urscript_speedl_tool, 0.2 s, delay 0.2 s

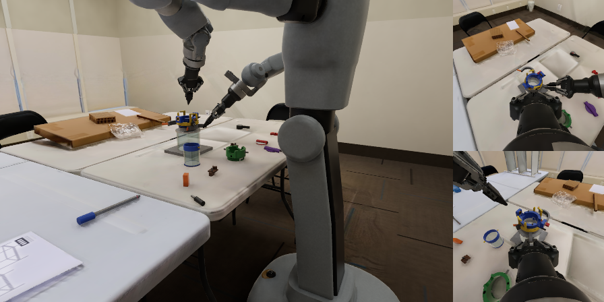R -95 256 1225, -70 71 -3, -4 0 100, 12. L -151 150 1151, -19 83 52, 93 -1 36, 0. Camera 371, 0 29 96, 100 0 0

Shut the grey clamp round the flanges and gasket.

speedl(in_tool([0.000, 0.000, 0.000, 0.00, 0.00, 0.00]), a=5) # right
rq_move(255) # right
speedl(in_tool([0.036, -0.041, 0.019, -0.10, 0.04, 0.11]), a=5) # left
rq_move(255) # left
